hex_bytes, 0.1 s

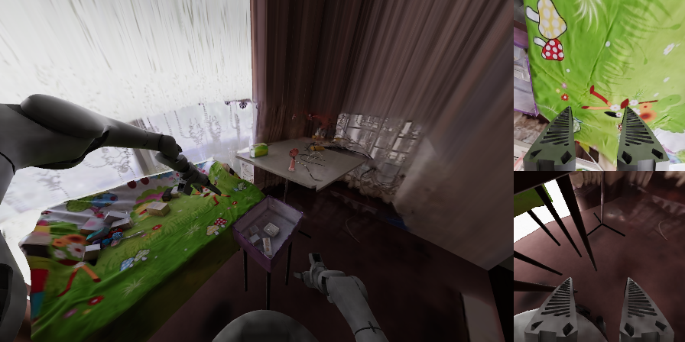R 252 855 390, 0 87 50, 100 1 0, 119. L -276 519 661, 23 89 40, -94 10 33, 118. Base. Camera 598, -1 50 87, 100 1 0

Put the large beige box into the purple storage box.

80080080080080080001D9C5BFB6917317F87CF01C8008007EF
